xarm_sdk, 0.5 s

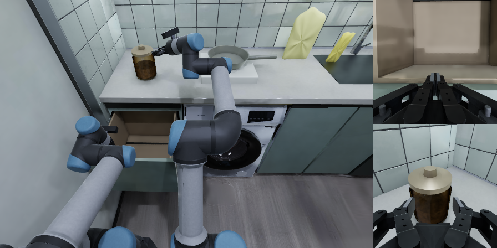R 851 129 1034, 57 71 -40, 78 -63 0, 60. L 376 323 724, 19 0 -98, 0 -100 0, 1. Camera -126 -66 1496, 68 4 -73, 4 -100 -2
right.set_servo_cartesian([850.6, 129.4, 1033.8, 180.0, -66.1, 51.3])
right.set_gripper_position(600)
left.set_servo_cartesian([375.8, 322.8, 724.3, 179.9, -10.8, -0.1])
left.set_gripper_position(14)

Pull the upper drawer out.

right.set_servo_cartesian([853.4, 131.8, 1032.9, 179.8, -66.7, 51.5])
right.set_gripper_position(598)
left.set_servo_cartesian([370.8, 323.8, 723.3, 179.9, -10.4, 0.4])
left.set_gripper_position(0)
